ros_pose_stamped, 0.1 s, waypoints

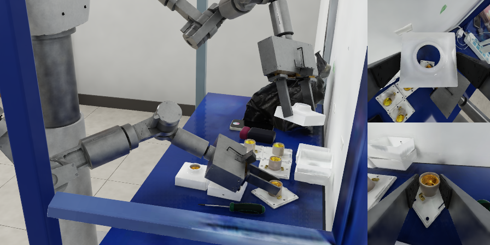R 622 -35 33, 90 8 -42, 8 -100 0, 32. L 663 -1 223, 29 -50 -82, -58 -77 27, 86. Camera 635 -953 604, -24 88 -41, 97 26 0
right_pose: {position: {x: 0.6217, y: -0.0351, z: 0.0328}, orientation: {x: -0.842, y: -0.036, z: -0.538, w: 0.022}}
right_gripper: {position: 0.0320}
left_pose: {position: {x: 0.6634, y: -0.0009, z: 0.2226}, orientation: {x: 0.914, y: -0.269, z: 0.218, w: 0.211}}
left_gripper: {position: 0.0857}

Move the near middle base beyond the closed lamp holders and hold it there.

right_pose: {position: {x: 0.6219, y: -0.0366, z: 0.0307}, orientation: {x: -0.843, y: -0.037, z: -0.537, w: 0.022}}
right_gripper: {position: 0.0190}
left_pose: {position: {x: 0.6494, y: -0.0317, z: 0.0913}, orientation: {x: 0.896, y: -0.365, z: 0.236, w: 0.091}}
left_gripper: {position: 0.0689}
